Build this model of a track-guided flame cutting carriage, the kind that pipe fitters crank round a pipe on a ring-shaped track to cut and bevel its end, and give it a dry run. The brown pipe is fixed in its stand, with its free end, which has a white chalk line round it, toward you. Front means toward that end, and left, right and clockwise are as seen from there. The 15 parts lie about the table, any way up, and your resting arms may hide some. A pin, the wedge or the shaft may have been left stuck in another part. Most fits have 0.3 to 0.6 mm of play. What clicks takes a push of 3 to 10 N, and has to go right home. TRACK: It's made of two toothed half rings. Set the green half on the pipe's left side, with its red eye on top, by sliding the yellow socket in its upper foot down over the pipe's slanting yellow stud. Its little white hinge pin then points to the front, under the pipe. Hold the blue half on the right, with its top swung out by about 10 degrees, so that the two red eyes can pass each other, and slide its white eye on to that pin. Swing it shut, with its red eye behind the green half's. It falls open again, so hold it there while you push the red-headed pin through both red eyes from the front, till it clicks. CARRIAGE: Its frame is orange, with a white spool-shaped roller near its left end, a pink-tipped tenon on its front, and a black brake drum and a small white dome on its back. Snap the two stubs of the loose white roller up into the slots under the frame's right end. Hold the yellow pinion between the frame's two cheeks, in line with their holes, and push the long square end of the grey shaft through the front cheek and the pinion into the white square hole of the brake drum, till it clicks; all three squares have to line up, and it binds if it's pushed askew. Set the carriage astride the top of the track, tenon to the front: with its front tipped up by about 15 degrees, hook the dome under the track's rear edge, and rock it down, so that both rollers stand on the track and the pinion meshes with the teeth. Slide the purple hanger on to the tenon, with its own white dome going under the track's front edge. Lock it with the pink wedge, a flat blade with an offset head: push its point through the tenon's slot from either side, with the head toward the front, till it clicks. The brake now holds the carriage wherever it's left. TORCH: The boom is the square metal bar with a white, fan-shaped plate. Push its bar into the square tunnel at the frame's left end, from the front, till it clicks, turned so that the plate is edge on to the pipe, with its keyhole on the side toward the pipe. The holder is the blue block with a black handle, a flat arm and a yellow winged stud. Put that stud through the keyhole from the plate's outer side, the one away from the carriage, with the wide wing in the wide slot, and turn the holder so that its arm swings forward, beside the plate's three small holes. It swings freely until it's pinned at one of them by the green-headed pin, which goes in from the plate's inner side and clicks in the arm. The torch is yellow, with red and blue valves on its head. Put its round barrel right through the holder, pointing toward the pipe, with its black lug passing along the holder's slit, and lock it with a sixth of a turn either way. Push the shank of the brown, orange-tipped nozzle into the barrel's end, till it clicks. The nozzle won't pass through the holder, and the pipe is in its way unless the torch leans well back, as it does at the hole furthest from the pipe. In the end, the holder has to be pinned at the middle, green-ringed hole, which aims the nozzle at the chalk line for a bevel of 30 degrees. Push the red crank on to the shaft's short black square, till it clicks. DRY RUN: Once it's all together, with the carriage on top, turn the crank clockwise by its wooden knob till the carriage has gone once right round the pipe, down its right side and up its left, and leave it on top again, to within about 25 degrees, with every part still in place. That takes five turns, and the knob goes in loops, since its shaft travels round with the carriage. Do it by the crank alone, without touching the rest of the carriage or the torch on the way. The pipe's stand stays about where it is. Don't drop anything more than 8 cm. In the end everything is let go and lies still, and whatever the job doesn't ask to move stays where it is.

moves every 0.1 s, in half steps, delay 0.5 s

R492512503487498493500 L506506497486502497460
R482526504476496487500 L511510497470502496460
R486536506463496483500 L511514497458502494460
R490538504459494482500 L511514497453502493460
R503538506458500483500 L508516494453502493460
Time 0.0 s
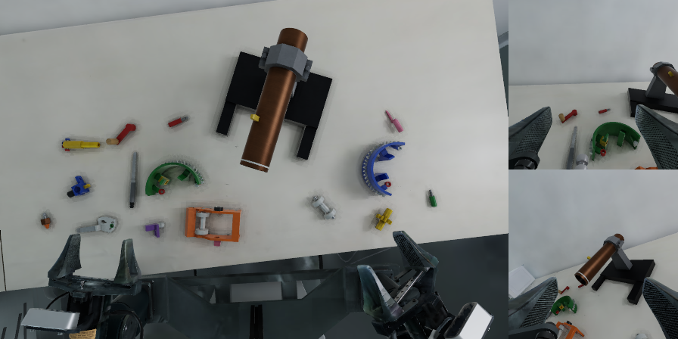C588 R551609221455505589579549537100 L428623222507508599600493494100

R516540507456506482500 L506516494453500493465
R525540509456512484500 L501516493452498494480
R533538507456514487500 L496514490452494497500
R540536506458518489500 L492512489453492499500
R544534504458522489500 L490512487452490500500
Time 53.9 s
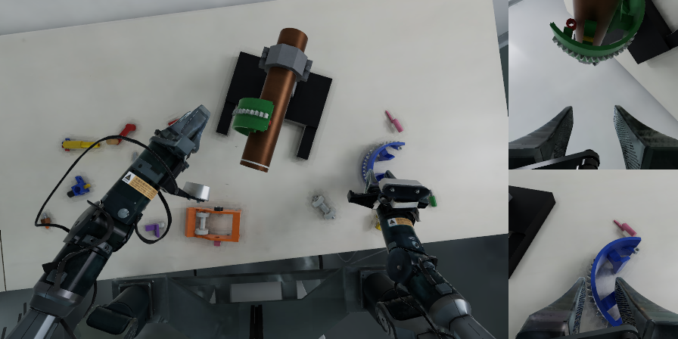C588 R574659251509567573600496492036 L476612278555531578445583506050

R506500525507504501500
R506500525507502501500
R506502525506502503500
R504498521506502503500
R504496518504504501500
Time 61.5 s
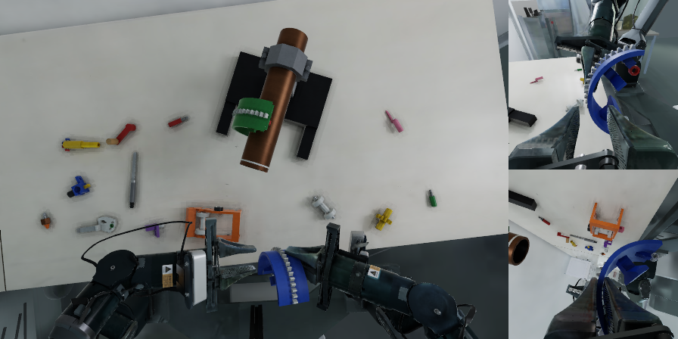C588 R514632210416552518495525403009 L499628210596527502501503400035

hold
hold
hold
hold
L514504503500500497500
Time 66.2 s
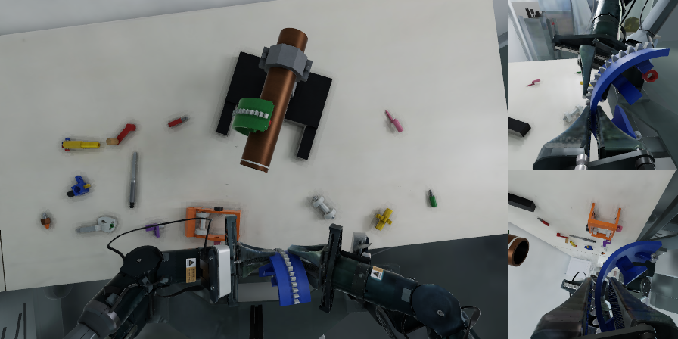C588 R516631209416551517494523403021 L508630211597525503502501400007

R506498494
R504498499
hold
hold
hold
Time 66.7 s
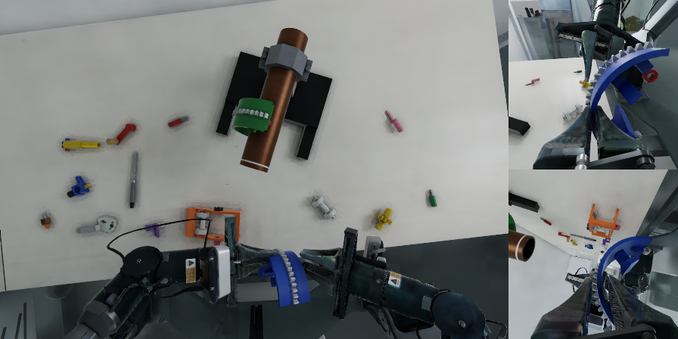C588 R521628208416551517494523403021 L508631211597525502502501400007

hold
hold
hold
R513494499500498497500
R524490496
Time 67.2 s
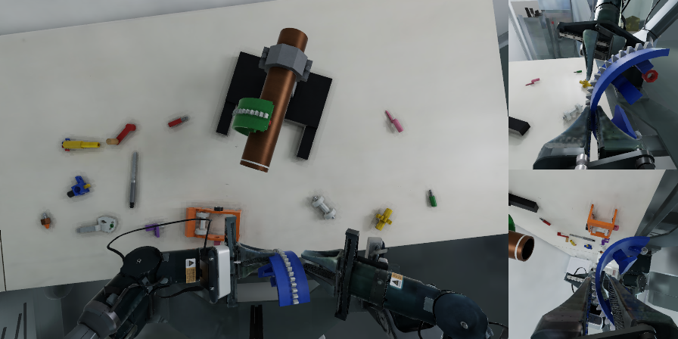C588 R521628208416552517495523403021 L508631211597525502502501400007

R530498496506494483500
R533512496511490469500
R537516506514492460500
R540516511517494458500
R542510523523496458500
R544504533527498459500
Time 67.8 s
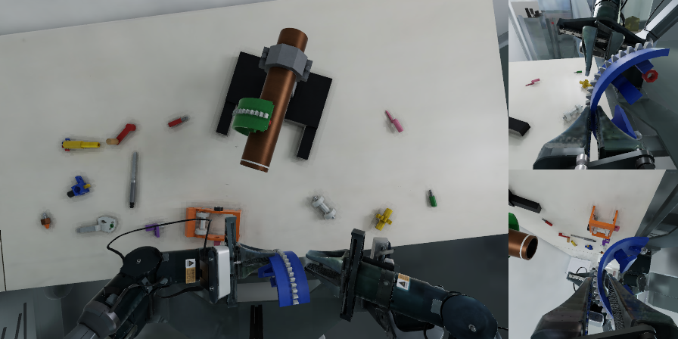C588 R524627208417553517496524403021 L508631211597525502502501400007

R545494540530500462500
R544486544533502465500
R545476548537504466500
R544468552538504468500
R541456555540504469500
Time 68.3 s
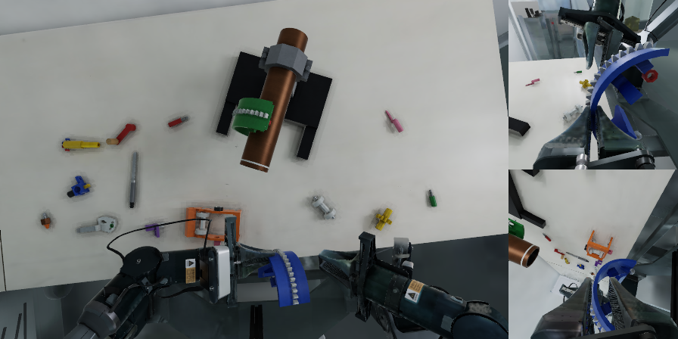C588 R532628209432571519509534406021 L508631211597525502502501400007

R540448557541504473500
R537438557544506476500
R535430555545506477500
R524448541534504486500
R520444540533504487500 L523486511514504494494
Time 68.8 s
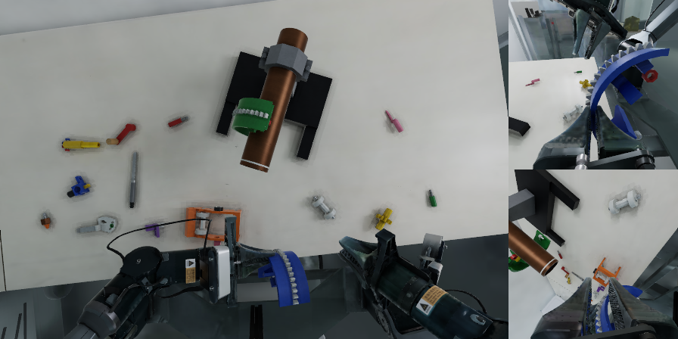C588 R541625217452580536519550415021 L508631211597525502502501400007

R518434541537502489500 L544474524527508487494
R514440534533502490500 L544472524527506487494
R507460524523500494500 L552476535530506490494
R499480513513498499500 L559484545535506493494
R496488510508498500500 L551490540530504496494
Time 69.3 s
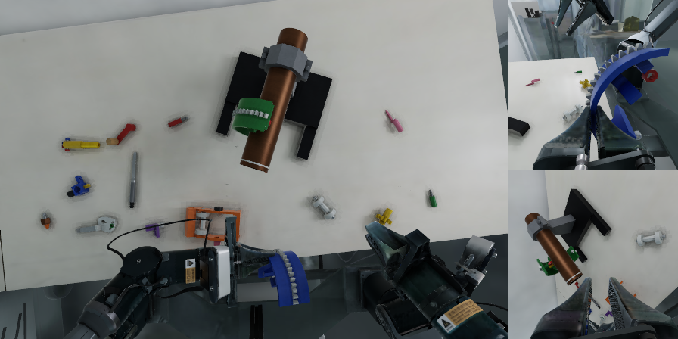C588 R549615226466576556525565428021 L508631211597525502502501400007

R494490508508498500500 L554494542533502499494
R496490507507498501500 L562500548538502501494
R496490507506498500500 L551502542531502503494
R497494506 L555506547533500504494
R496496504 L561510550537500506494
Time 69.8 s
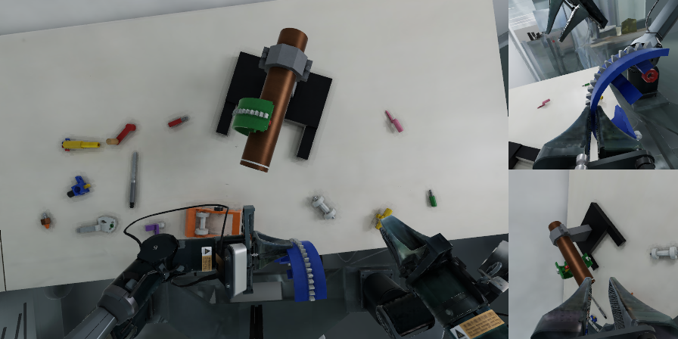C588 R552607230471569566528572437021 L517626217598518502498523403007

R497498503 L552508541531500506494
L554512545534498506494
L561512550537498506494
L552510544531498506494
L555512544533498507494
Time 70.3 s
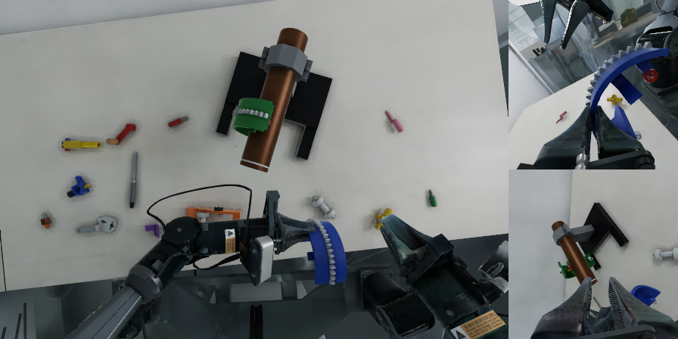C588 R551606231470568567527574438021 L528625226599517503495544411007

L562516548537500509494
L551514540533500507494
L554516542534498509494
L561520544538498510494
L551514537530498507494
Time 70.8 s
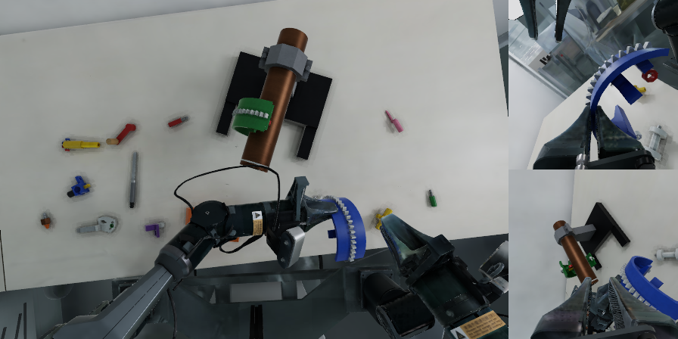C588 R551606231470567568528574439021 L539627235598519507493565424007

L554518540534498509494
L561522544538498510494
L549518535533498507494
L548522534533498507494
L554524537537498509494
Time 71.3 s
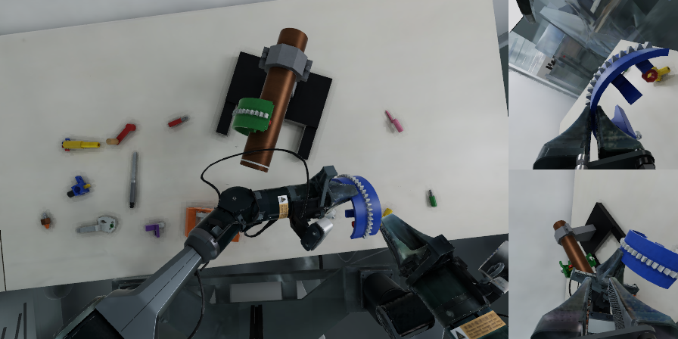C588 R551606231470567568528574439021 L550631243597521510488580442007

L562530543541498510494
L564536541542498511494
L561544538542498511494
L555548535541500510494
L540534526530500507494
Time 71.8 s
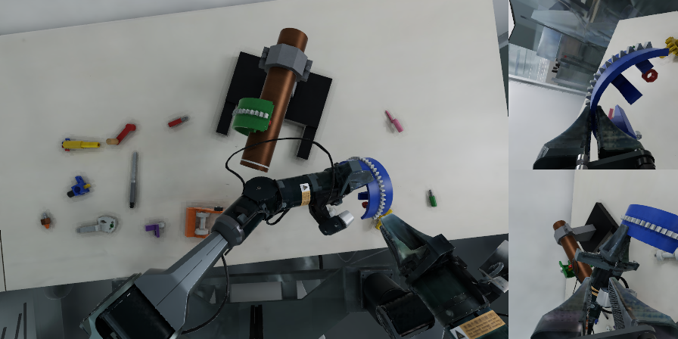C588 R551606231470567568528574439021 L560635250596523514484591462007

L527532518521500504494
L521528513516502501494
L516516510511502500494
L511516506507502499494
L508512503
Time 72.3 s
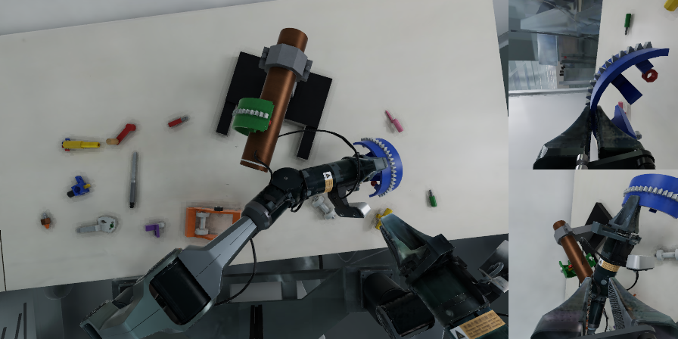C588 R551606231470567568528574439021 L570644256595525519478597487007

L507504501
L507502501
L506502503
L506504503
L507500501
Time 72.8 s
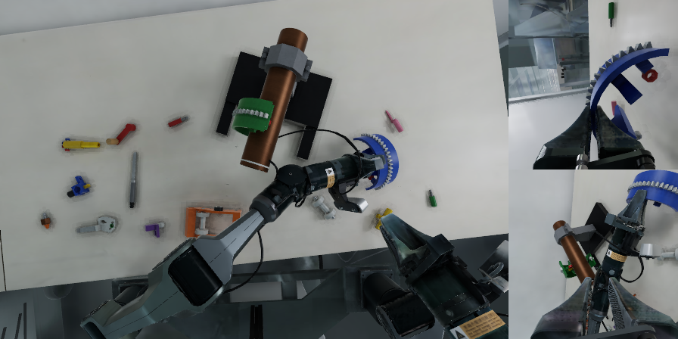C588 R551606231470567568528574439021 L574652259595526520474597497007

L508498503
L508496503
L507496501
L507498501
L507496501
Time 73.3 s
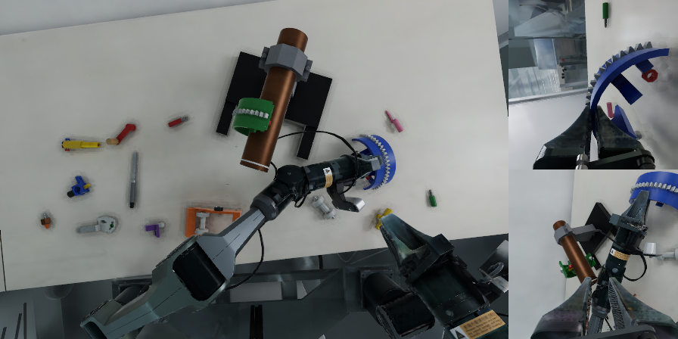C588 R551606231470567568528574439021 L574656258595525519475597497007

L507494501
L507494501
L504494501
L504494501
L506494500
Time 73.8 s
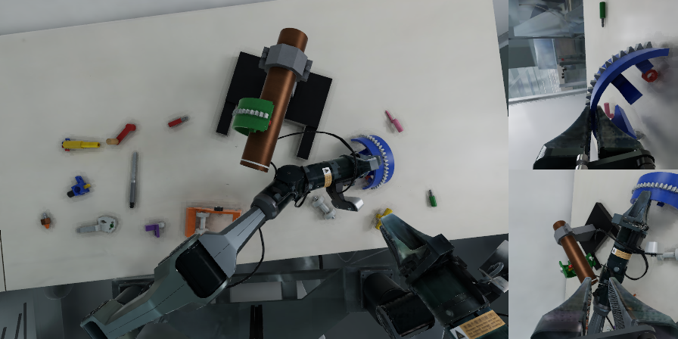C588 R551606231470567568528574439021 L574657259595525520475597497007

L504494501
L504494501
L503496500
hold
hold
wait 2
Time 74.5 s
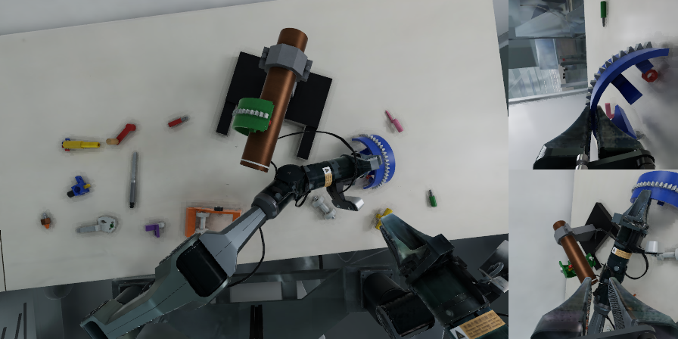C588 R551606231470567568528574439021 L574657259595524520476597498007

hold
L499500501499500499518
L499500501499500499518
L500500500499500499512
hold
hold
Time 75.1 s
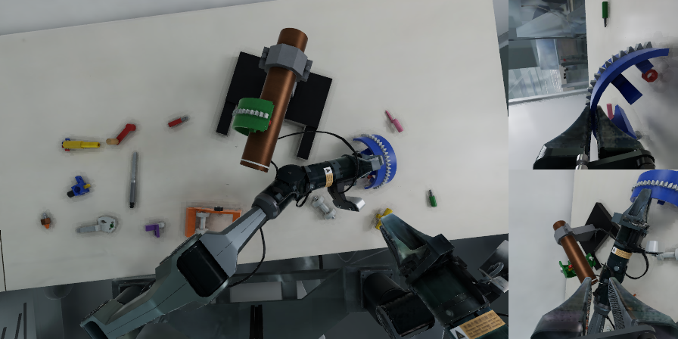C588 R551606231470567568528574439021 L575656259595524520476597499007

hold
L487500499
L476500496
L467500493
L463498494
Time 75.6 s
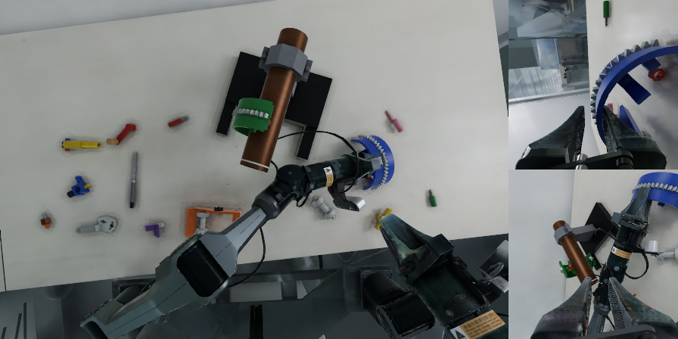C588 R551606231470567568528574439021 L575656259595523520477597498023

L462496499
L460496500
L469488491500498500515
L479480484499500496515
L484472479496500493507
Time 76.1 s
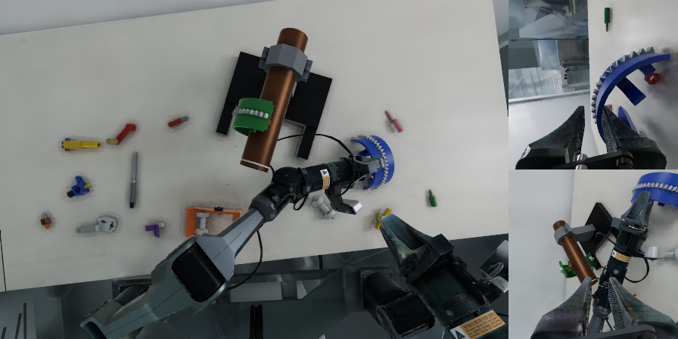C588 R551606231470567568528574439021 L573655257596523518477597497023

L487470476494500492500
L483462472493498490500
L482454465492496489500
L470432450490492490500
L459414439487488490500
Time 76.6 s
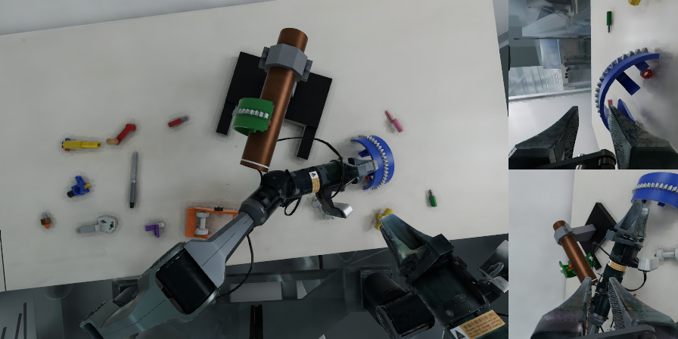C588 R551606231470567568528574439021 L567652255596521519479598496037

L444412435487482501500
L432420435487480513500
L424454443489480528500
L419482453489482537500
L431504465491484537500
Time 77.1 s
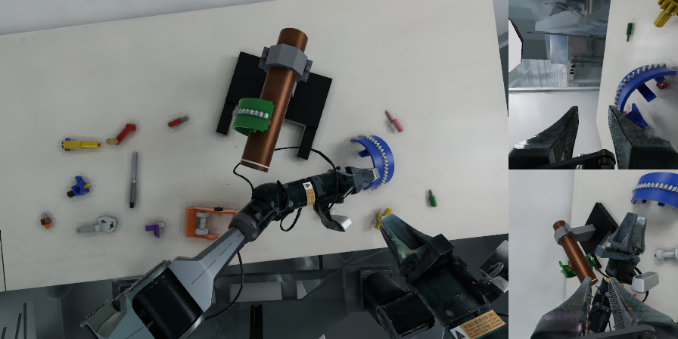C588 R551606231470567568528574439021 L562641249596515522487598488037

L428518467493486538500
L421524466493488541500
L426524469493492538500
L422526473493492538500
L417528473494492540500
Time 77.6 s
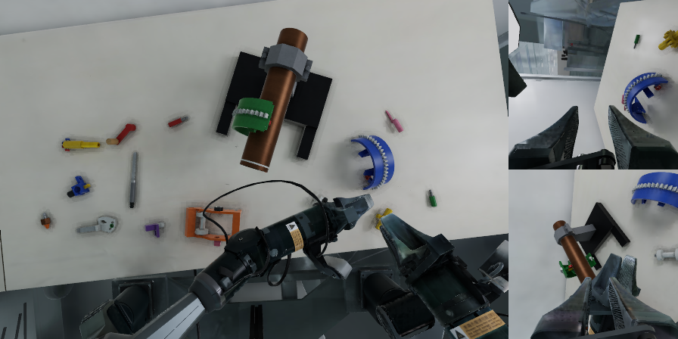C588 R551606231470567568528574439021 L549623237591525533481596479037

L418530474494492540500
L412532477494492540500
L408534479494494540500
L418532480494496537500
L415532483496494535500
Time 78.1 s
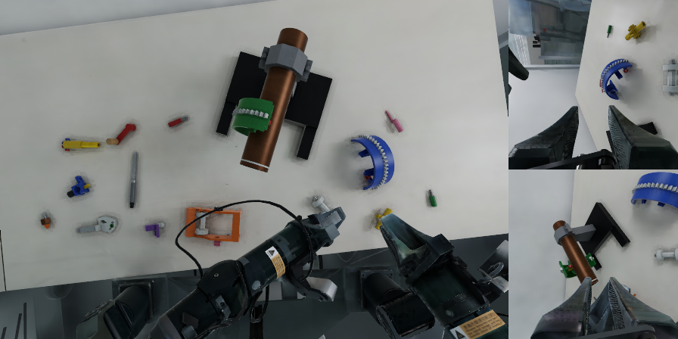C588 R551606231470567568528574439021 L535623232580546538463589472037

L408532487497492537500
L404532489497492537500
L405532493499492535500
L402534498499490533500
L400534501500488534500
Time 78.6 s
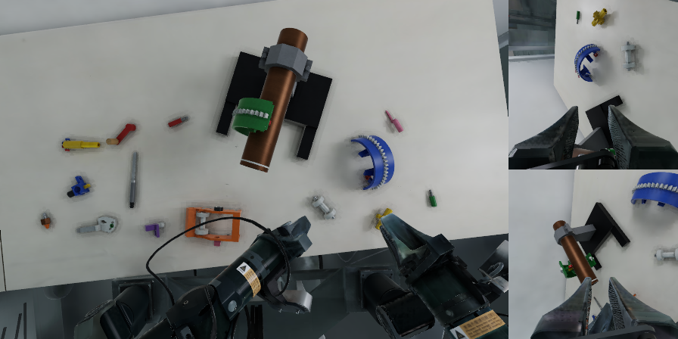C588 R551606231470567568528574439021 L519625228566563541447578466037

L415530503500490528500
L415532508501490527500
L409536511503488525500
L401540514501486527500
L421534511503490523500
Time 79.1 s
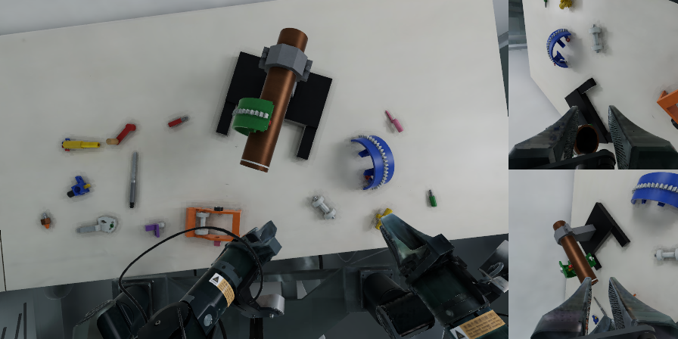C588 R551606231470567568528574439021 L503628225551575543436566461037

L426540514503490517500
L424550517504490513500
L419560521506490508500
L439546515504494507500
L455540528500488503500
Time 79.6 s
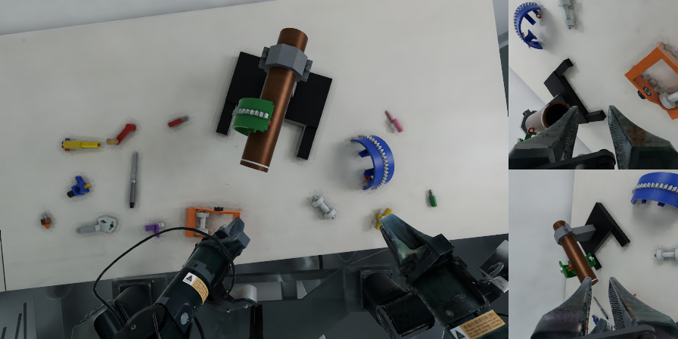C588 R551606231470567568528574439021 L487632227538580547431558456037

L462538541496480499500
L465534558489470500500
L466530565483462503500
L466524571477458503500
L466520571476456501500
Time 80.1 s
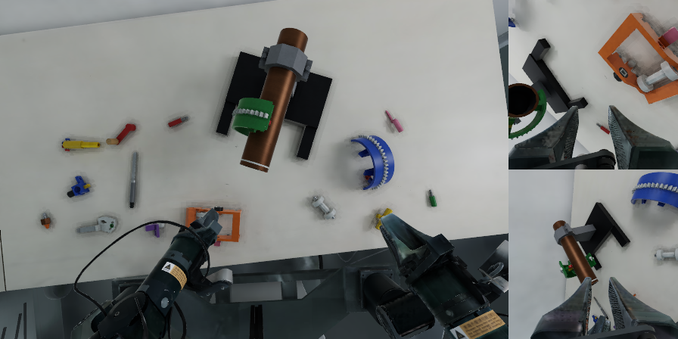C588 R551606231470567568528574439021 L474640230530581551433556452037

L462526566473458501500
L459530564472458503500
L457532562470460501500
L455534559470460499500
L455538557470460496500
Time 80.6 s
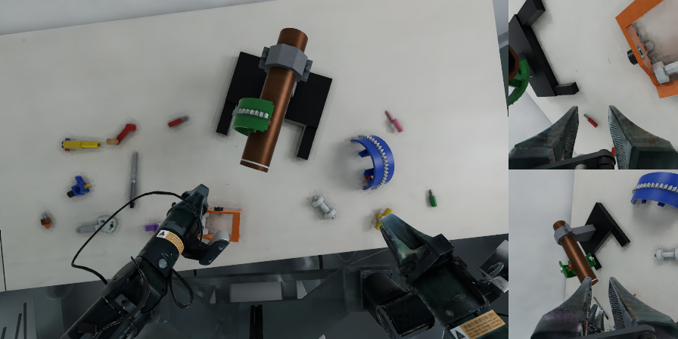C588 R551606231470567568528574439021 L469644243521584550449553433037

L453540555469462494500
L452544554467462490500
L450544552467464487500
L450546549469464486500
L450546549469466483500
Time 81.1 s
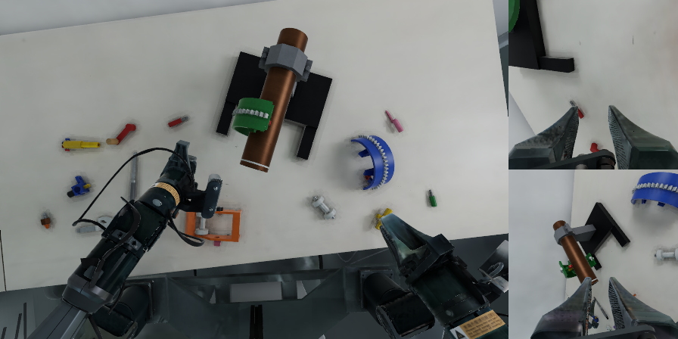C588 R551606231470567568528574439021 L462648258510591540476542412037

L450544544472470483500
L456540535475474483500
L463536525477480486500
L477526508483490491500
L482522504486494491500
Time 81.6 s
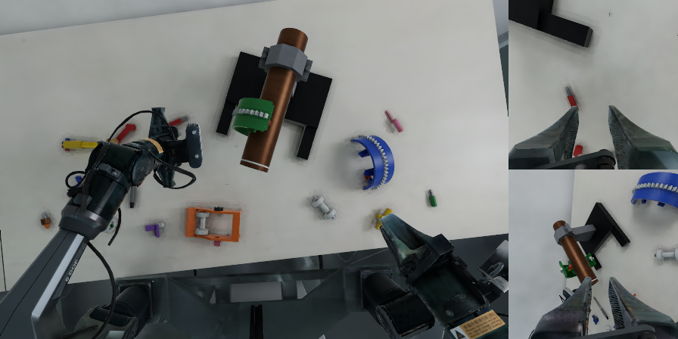C588 R551606231470567568528574439021 L453656272510596526508526404037

L482522501486494491500
L482522504487494493500
L480520503487494493500
L483518500489496494500
L486518497489498494500
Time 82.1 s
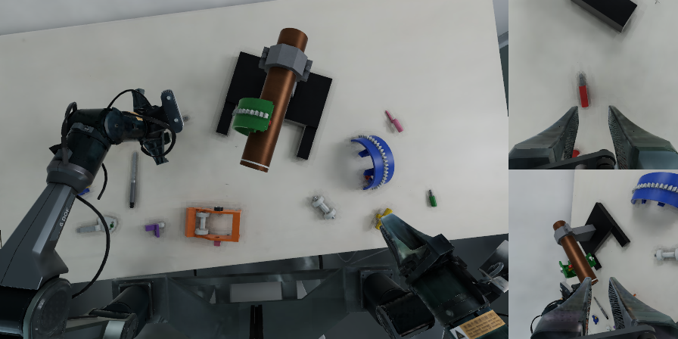C588 R551606231470567568528574439021 L445662281517597519528513405037

L486518497490498496500
L486518497490498496500
L490516496490500496500
L494512492492502497500
L496510487493504499500
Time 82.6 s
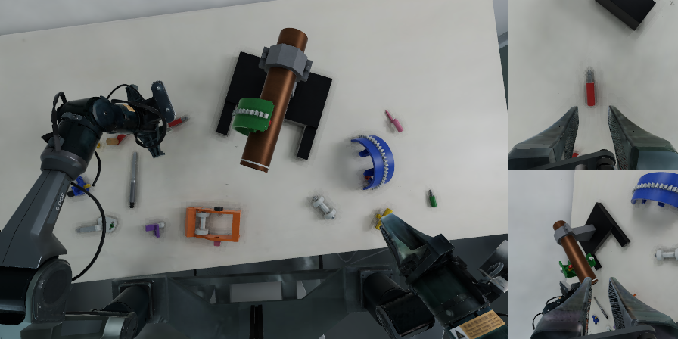C588 R551606231470567568528574439021 L443664283521596516535508407037

L497510486493504499500
L496510487493504501500
L496510487493504501500
L497508489494504500500
L496504493
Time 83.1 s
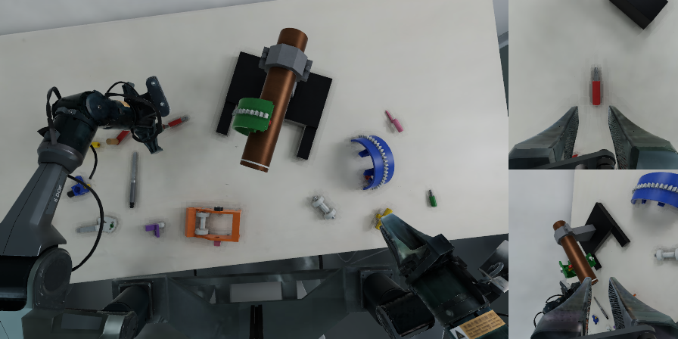C588 R551606231470567568528574439021 L441665285523596515539505408037

L497502497
hold
hold
hold
hold
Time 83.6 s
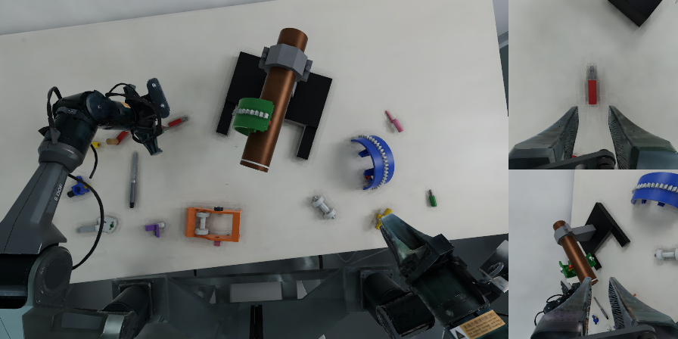C588 R551606231470567568528574439021 L441666284524596512537503407037

L506508503
L510516507
L513522510
L516524513503498500500
L516524510
L516522510
L511516508
L511516506
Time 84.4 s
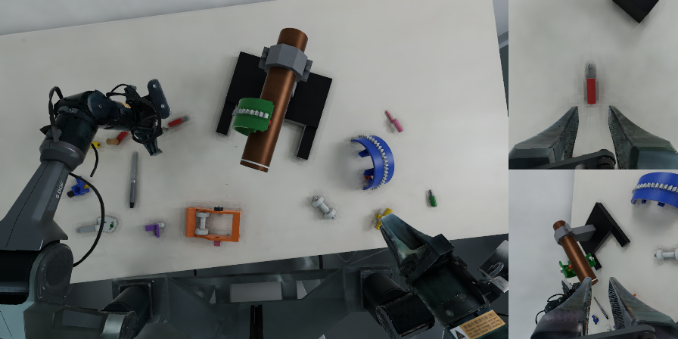C588 R551606231470567568528574439021 L440668284524597511537501407037

L511518503
L513518504
L511516503
L510514501
L507512501
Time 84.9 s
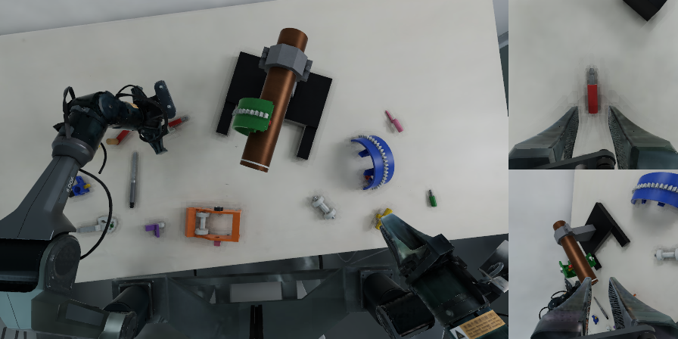C588 R551606231470567568528574439021 L442672285524597511537502407037

L507510501
L508508500
L508506500
L508504500
L507504499
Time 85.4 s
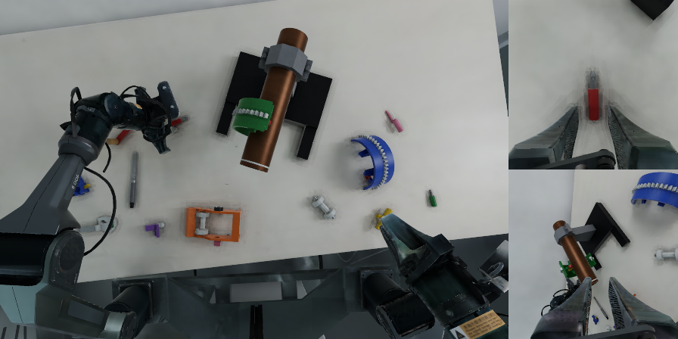C588 R551606231470567568528574439021 L442675285524597511537502407037

L507504499501498499463
L507504499501498499463
L504504499500500500479
L501502499500500500490
L500502497500500500490
L500502497500500500490
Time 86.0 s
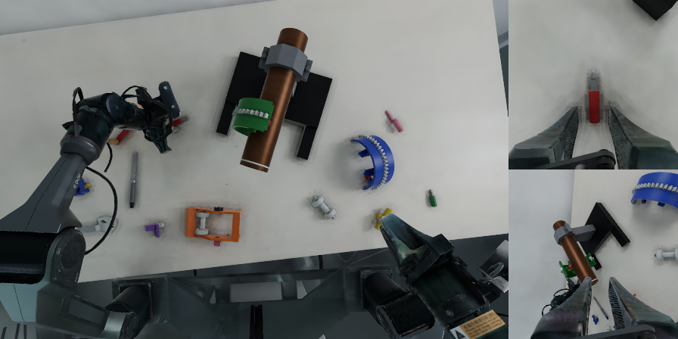C588 R551606231470567568528574439021 L443676286524596512537502407030

hold
hold
hold
hold
L499486499
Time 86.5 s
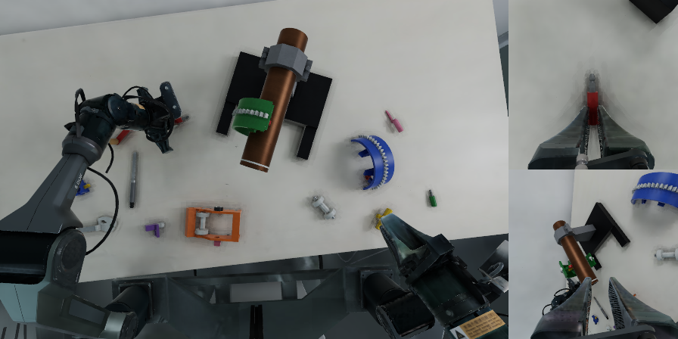C588 R551606231470567568528574439021 L444676286524596513538503407011

L500470497
L500458497
L499446499
L494456492500484500490
L492470486500468500490
L490484479500456500490
L489492477503452500490
L487492479504450501490
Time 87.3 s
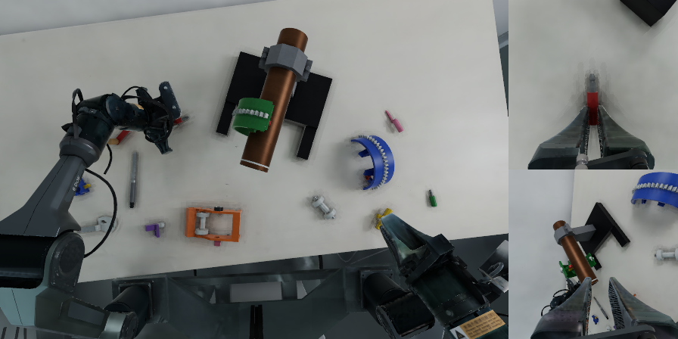C588 R551606231470567568528574439021 L444674285525596512538502407011

L487488482506450500490
L489488483506450500490
L489488483506452500490
L489490483504452501490
L490490484504454501490
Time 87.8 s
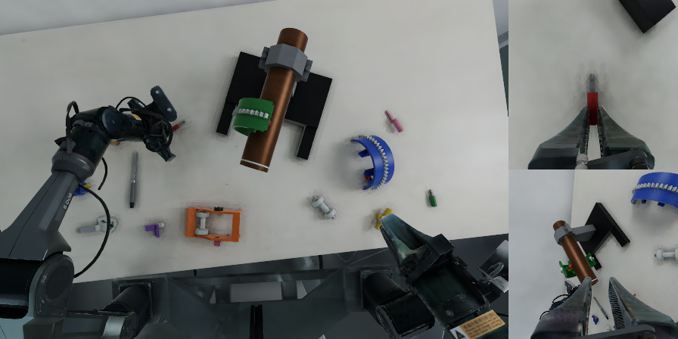C588 R551606231470567568528574439021 L443671278522596515558499419011

L492496494506468500490
L493504504506482500490
L494500511506494500490
L496502513
L496508510
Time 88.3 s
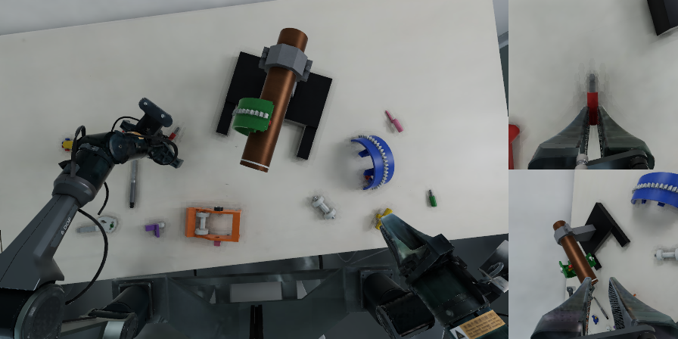C588 R551606231470567568528574439021 L442671271515597521582499443011

L497512508
L497508508
L499506510
L499504510
L499506510
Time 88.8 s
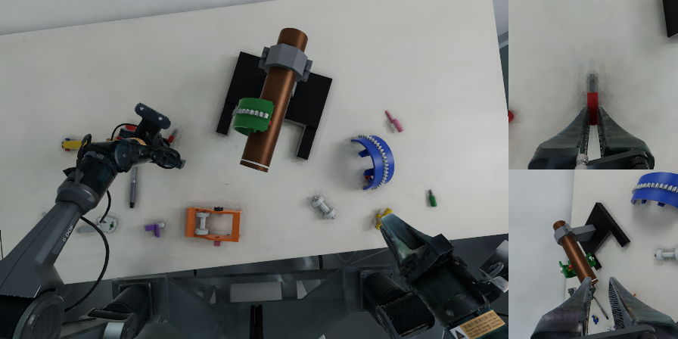C588 R551606231470567568528574439021 L441672270512596523587500451011

L497508508
L497504508
L497500508
L497498508
L497498508
